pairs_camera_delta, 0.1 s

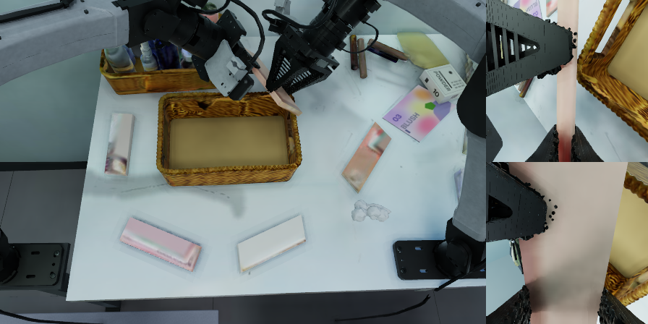R 64 -129 661, -60 66 46, 61 1 79, 48. L 16 -167 672, 70 21 69, -63 65 44, 10. Camera 716, 3 -41 -91

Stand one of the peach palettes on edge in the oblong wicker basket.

R: rotation rx=-0.1 ry=-0.1 rz=+0.0 grip=-3 | L: grip=-7
